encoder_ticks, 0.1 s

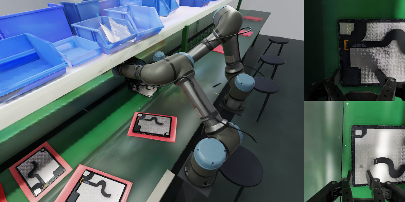R joints -57 -117 -108 -42 87 -60, 571 -112 7, 8 0 -100, 100 5 8, 39. L joints -104 -147 -55 -72 91 73, 744 -21 -12, -7 0 -100, -100 -5 7, 88. Camera 18 680 790, 43 -58 -69, -80 -60 0
1398,714,819,1570,3037,1361,39,863,381,1419,1232,3078,2877,88

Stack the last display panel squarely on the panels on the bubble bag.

1398,712,818,1574,3036,1361,38,862,381,1418,1235,3078,2876,87
